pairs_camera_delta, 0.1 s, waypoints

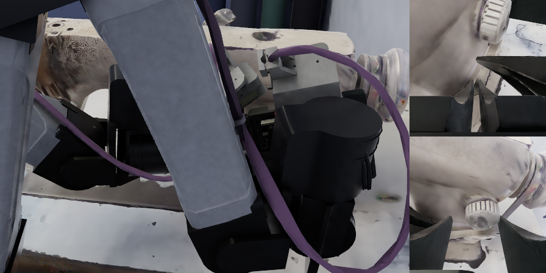R 132 1 517, 16 -55 82, 94 -16 -29, 66. L 90 39 560, 95 -4 30, 27 55 -79, 7. Camera 421, 1 -82 -57

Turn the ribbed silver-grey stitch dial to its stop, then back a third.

R: position x=+2 y=-3 z=-2 rotation rx=+0.1 ry=+0.9 rz=-0.4 grip=+1 | L: position x=-6 y=+24 z=+16 rotation rx=-0.6 ry=-2.2 rz=+2.5 grip=-1
